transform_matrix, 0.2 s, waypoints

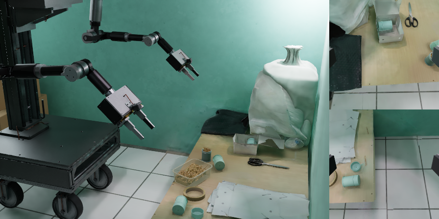R 701 -424 394, 73 0 -68, -1 -100 -1, 82. L 640 404 363, 74 -2 -67, -1 -100 1, 82. Base. Camera 1163 -1534 906, -31 89 -34, 94 34 0
right matrix: 0.683 -0.014 0.731 0.701 -0.020 -1.000 -0.001 -0.424 0.730 -0.014 -0.683 0.394; gripper: 0.082
left matrix: 0.672 -0.014 0.741 0.640 0.000 -1.000 -0.019 0.404 0.741 0.012 -0.672 0.363; gripper: 0.082
base: 0.000 0.000 0.000

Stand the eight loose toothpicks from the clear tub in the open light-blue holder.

right matrix: 0.682 -0.014 0.731 0.701 -0.019 -1.000 -0.001 -0.424 0.731 -0.014 -0.683 0.394; gripper: 0.081
left matrix: 0.672 -0.014 0.741 0.640 0.001 -1.000 -0.020 0.404 0.741 0.014 -0.671 0.363
base: 0.002 -0.010 0.000
